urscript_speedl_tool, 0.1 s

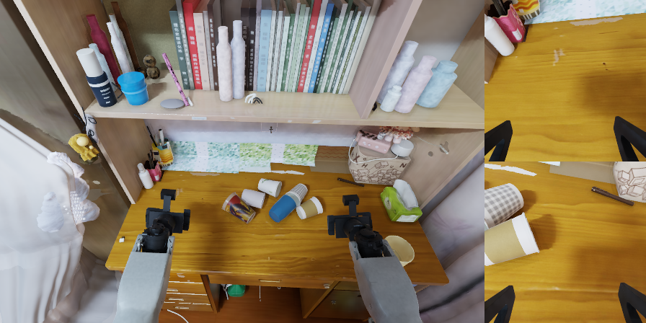R 357 738 439, 10 61 78, 99 -15 -1, 89. L -240 719 445, -9 61 79, 99 14 0, 89. Base. Camera 872, 0 72 69, 100 0 0

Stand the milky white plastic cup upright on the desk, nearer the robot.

speedl(in_tool([0.000, 0.000, 0.000, 0.00, 0.00, 0.00]), a=5) # right
rq_move(4) # right
speedl(in_tool([0.000, 0.000, 0.000, 0.00, 0.00, 0.00]), a=5) # left
rq_move(3) # left
set_base([0.049, -0.009, 0.00])
